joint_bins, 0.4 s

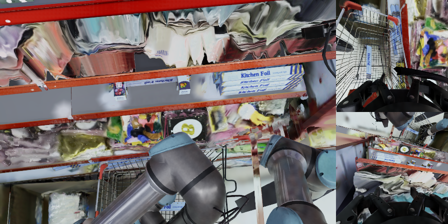R joints 42 -132 94 -76 -68 -34, 321 -391 543, 53 -2 -85, 14 99 7, 87. L joints 11 -29 143 -215 -72 36, 281 69 -208, 34 -14 -93, 85 -37 37, 68. Camera 58 162 1226, 32 -16 -94, -45 -89 0

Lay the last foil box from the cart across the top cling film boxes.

128 128 128 128 128 128 254 128 129 128 126 129 128 198
